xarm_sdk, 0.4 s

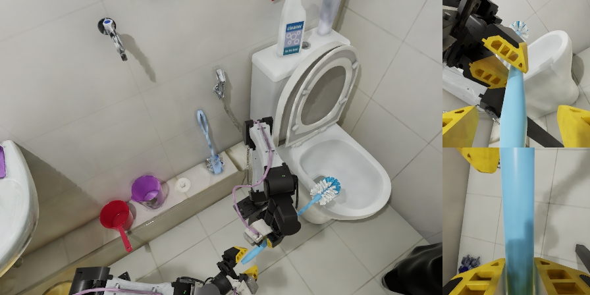R -192 -231 472, -30 37 -88, 95 15 -26, 19. L -208 -146 483, 13 -98 -12, -79 -3 -61, 62. Camera -320 -23 1368, 48 -26 -84, -53 -85 -5
right.set_servo_cartesian([-191.8, -231.3, 472.1, -163.6, -23.6, 92.3])
right.set_gripper_position(170)
left.set_servo_cartesian([-207.8, -146.0, 483.4, -101.5, -51.5, -163.2])
left.set_gripper_position(562)

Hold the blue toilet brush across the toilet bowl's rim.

right.set_servo_cartesian([-191.8, -231.4, 472.1, -163.6, -23.7, 92.1])
right.set_gripper_position(0)
left.set_servo_cartesian([-203.8, -153.6, 477.4, -102.7, -50.1, -162.7])
left.set_gripper_position(574)
